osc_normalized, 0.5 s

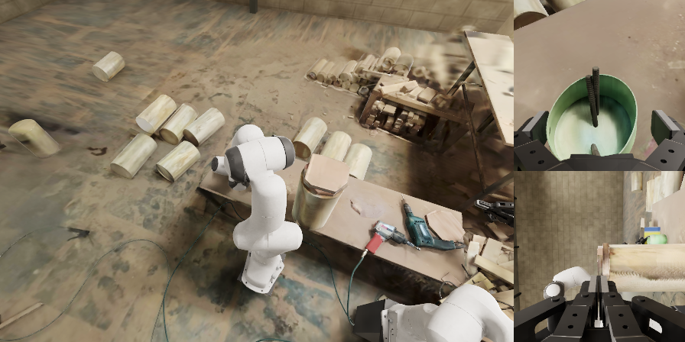R 422 -376 394, 11 99 0, -1 0 -100, 1. L 404 541 91, 56 -44 -71, -60 -80 2, 85. Camera -280 228 1181, 52 24 -82, 41 -91 -1

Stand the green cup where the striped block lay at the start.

[-0.001, -0.006, 0.000, 0.000, 0.000, -0.004, 1.00, 0.001, -0.001, 0.000, 0.000, 0.000, 0.000, -0.99]
